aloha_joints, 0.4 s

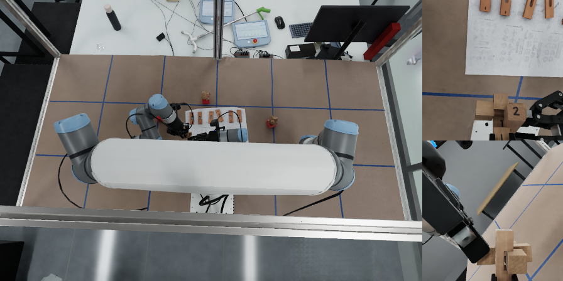R joints 16 -51 80 3 105 60, 269 135 240, -4 97 -23, 61 -16 -77, 18. L joints -36 -110 -130 -86 -133 -80, 277 171 282, -22 -32 -92, 16 -95 28, 18. Camera -181 -4 1635, 30 1 -95, 3 -100 -1
[-0.630, -1.923, -2.263, -1.497, -2.325, -1.397, 0.21, 0.287, -0.884, 1.392, 0.053, 1.835, 1.046, 0.21]

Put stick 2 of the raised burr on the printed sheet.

[-0.630, -1.923, -2.263, -1.498, -2.325, -1.397, 0.00, 0.300, -0.907, 1.421, 0.048, 1.848, 1.052, 0.00]
